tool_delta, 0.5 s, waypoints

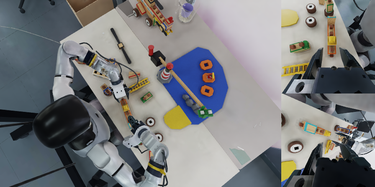R -38 754 17, -46 73 51, -55 -68 48, 43. L -92 820 120, 24 71 -66, -94 0 -34, 43. Camera 900, 0 98 19, 100 0 0

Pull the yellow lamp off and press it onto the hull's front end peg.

R525512543521529443501 L500500500500500500501
